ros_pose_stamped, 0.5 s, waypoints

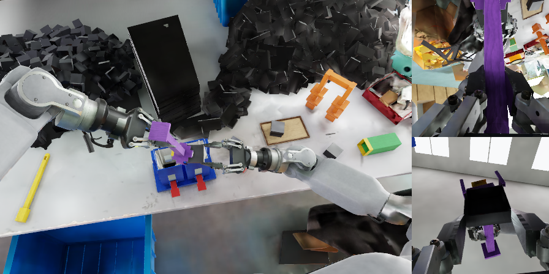R 445 -30 244, 23 93 30, -93 30 -21, 49. L 444 47 359, -21 -74 -64, 86 -45 23, 18. Camera 119 69 941, 47 -15 -87, -30 -95 0
right_pose: {position: {x: 0.4448, y: -0.0304, z: 0.2436}, orientation: {x: -0.413, y: 0.424, z: 0.425, w: 0.685}}
right_gripper: {position: 0.0493}
left_pose: {position: {x: 0.4442, y: 0.0470, z: 0.3587}, orientation: {x: 0.800, y: 0.426, z: -0.295, w: 0.303}}
left_gripper: {position: 0.0179}

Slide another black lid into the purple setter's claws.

right_pose: {position: {x: 0.4414, y: -0.0126, z: 0.2419}, orientation: {x: -0.383, y: 0.458, z: 0.356, w: 0.719}}
right_gripper: {position: 0.0351}
left_pose: {position: {x: 0.4424, y: 0.0479, z: 0.3570}, orientation: {x: 0.800, y: 0.426, z: -0.296, w: 0.300}}
left_gripper: {position: 0.0033}
